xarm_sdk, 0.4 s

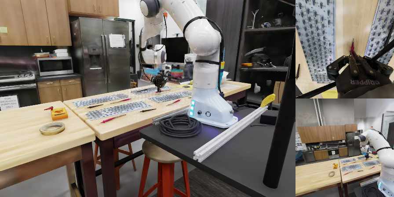R 512 -233 21, 1 -1 -100, 100 -7 1, 10. Camera -413 720 358, 71 -64 -29, -67 -74 -1
arm.set_servo_cartesian([512.3, -233.2, 20.6, 179.5, 0.4, 86.1])
arm.set_gripper_position(99)

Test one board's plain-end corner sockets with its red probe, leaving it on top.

arm.set_servo_cartesian([555.0, -281.3, 50.7, 179.7, 2.8, 113.3])
arm.set_gripper_position(3)
